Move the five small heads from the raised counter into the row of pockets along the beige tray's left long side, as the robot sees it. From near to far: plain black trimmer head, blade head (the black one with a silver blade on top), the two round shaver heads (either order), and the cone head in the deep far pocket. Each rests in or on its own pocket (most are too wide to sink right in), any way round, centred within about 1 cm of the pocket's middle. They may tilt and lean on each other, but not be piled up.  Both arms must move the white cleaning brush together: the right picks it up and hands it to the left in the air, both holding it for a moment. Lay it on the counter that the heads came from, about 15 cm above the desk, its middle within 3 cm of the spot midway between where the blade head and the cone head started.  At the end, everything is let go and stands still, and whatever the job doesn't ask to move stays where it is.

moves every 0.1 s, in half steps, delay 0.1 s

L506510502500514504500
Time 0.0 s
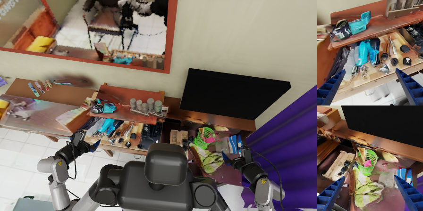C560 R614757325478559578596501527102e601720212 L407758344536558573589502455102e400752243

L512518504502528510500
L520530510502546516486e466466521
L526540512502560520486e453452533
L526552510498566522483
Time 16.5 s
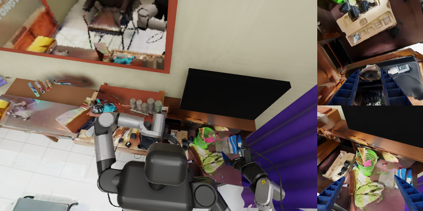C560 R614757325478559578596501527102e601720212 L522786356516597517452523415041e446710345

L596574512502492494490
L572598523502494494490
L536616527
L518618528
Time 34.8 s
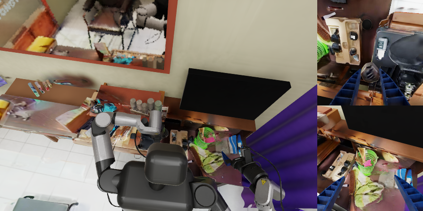C560 R614757325478559578596501527102e601720212 L517785354512599509401513494036e443708344

L608560502500474496490e608524502
L590588505500480496490e596542494
L552612507500488500490
L530620504500494500490
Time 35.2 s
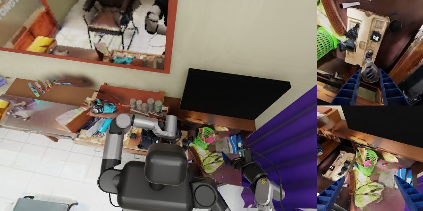C560 R614757325478559578596501527102e601720212 L535798355514598511403516479036e461714345

L510608502
L506590500
L504564500e510552492
L502544498e506540492
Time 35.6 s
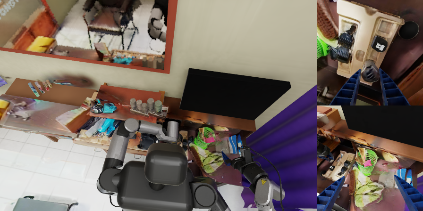C560 R614757325478559578596501527102e601720212 L538818356514598512404516477036e467725343

L504520498
L502506498
hold
hold
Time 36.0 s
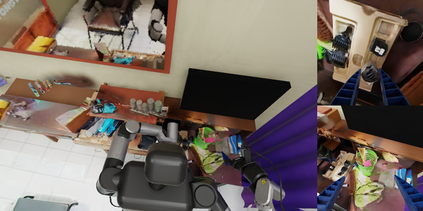C560 R614757325478559578596501527102e601720212 L538822356514598511404516477036e467730342

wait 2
L502512502
L502524506
L500530504
L500528502
L502524500
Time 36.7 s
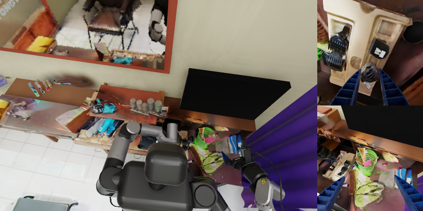C560 R614757325478559578596501527102e601720212 L538826357514598511404516477036e468732342

L502522500
L500512498498500500514
L500504500498500500506
hold
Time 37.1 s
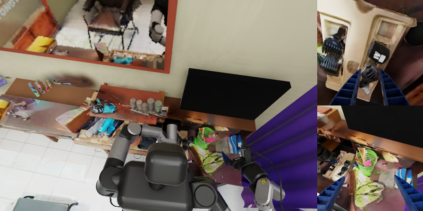C560 R614757325478559578596501527102e601720212 L538830357514598511404516477040e469734341

hold
hold
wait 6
L496480496
L494460494
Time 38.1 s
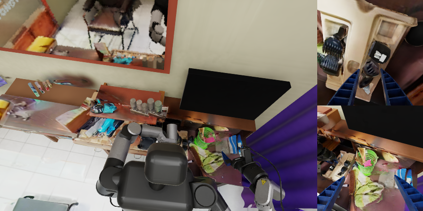C560 R614757325478559578596501527102e601720212 L538829356514599510404516477041e468733341

L492424498
L492398498
L492376500502504502513
L488368498502506502513
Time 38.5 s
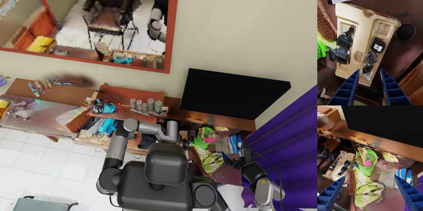C560 R614757325478559578596501527102e601720212 L536810355513599509404514478046e463723344

L464374503502508502508e456430509
L438384505500510504500
L404420510498512506500
L384452512500514506500
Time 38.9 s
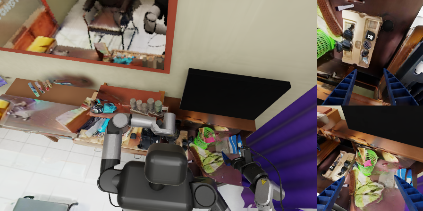C560 R614757325478559578596501527102e601720212 L527790355511599508402512484054e454712345

L368484510498512508500
L366500510498512508500e392472480
L364506510498510508500e391472470
L362506510498510508500
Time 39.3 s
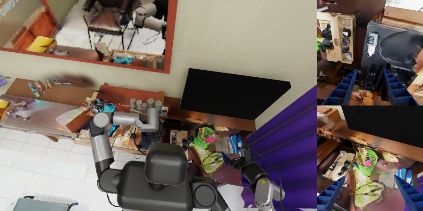C560 R614757325478559578596501527102e601720212 L498786357506600506400507495054e430706341

L368508508498510508500
L370508508498510508500
L392506506498508506500
L410506503498506504500
